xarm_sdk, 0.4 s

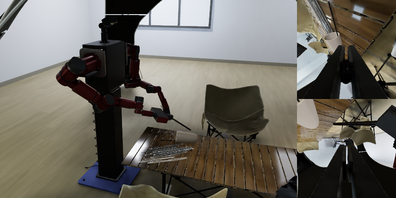R 482 97 166, 70 65 -30, -64 76 14, 2. L 449 191 110, 53 -53 -66, -12 72 -68, 5. Camera 952 -1674 976, -32 88 -34, 94 34 0
right.set_servo_cartesian([482.0, 96.9, 165.6, 154.9, 70.9, -163.7])
right.set_gripper_position(23)
left.set_servo_cartesian([449.2, 191.4, 109.8, -134.1, 18.8, -152.4])
left.set_gripper_position(50)

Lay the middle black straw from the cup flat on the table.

right.set_servo_cartesian([482.0, 97.0, 164.1, 154.8, 70.9, -163.9])
left.set_servo_cartesian([440.9, 165.3, 39.0, -145.9, 28.0, -158.7])
left.set_gripper_position(22)
